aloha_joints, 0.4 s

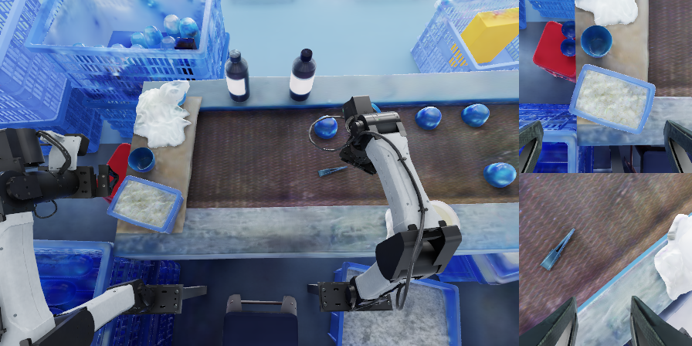R joints 6 103 99 -81 19 41, 353 -328 217, 11 -32 -94, -60 -78 19, 44. L joints 12 78 98 -84 6 11, 277 354 336, 45 -1 -89, -1 -100 1, 98. Camera 48 -44 918, 37 1 -93, -1 -100 -2
[0.215, 1.361, 1.713, -1.470, 0.105, 0.199, 1.00, 0.104, 1.806, 1.722, -1.409, 0.334, 0.723, 0.45]

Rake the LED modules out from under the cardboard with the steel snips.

[0.215, 1.361, 1.713, -1.470, 0.105, 0.199, 1.00, 0.266, 2.020, 1.758, -1.378, 0.605, 1.248, 0.44]
